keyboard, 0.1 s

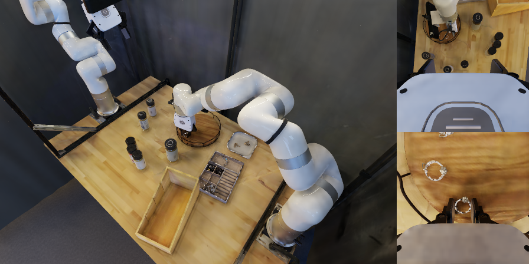R -69 859 706, 0 100 0, 89 0 -45, 26. L -300 407 775, 36 91 -21, -56 3 -83, 89. Camera 895, 0 77 64, 100 0 0

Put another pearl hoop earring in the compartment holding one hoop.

R> d2 r14 s2 x7
